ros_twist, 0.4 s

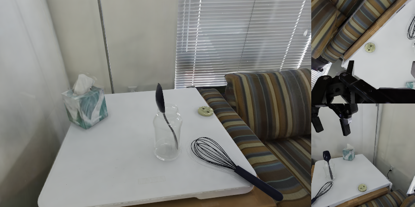R 472 -173 448, 21 0 -98, -13 99 -3, 88. Camera 321 458 453, 66 -55 -51, -65 -76 -2

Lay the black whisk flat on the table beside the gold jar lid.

twist: {linear: {x: -0.034, y: 0.174, z: -0.225}, angular: {x: 0.01, y: 0.18, z: -0.04}}
gripper: {position: 0.088}
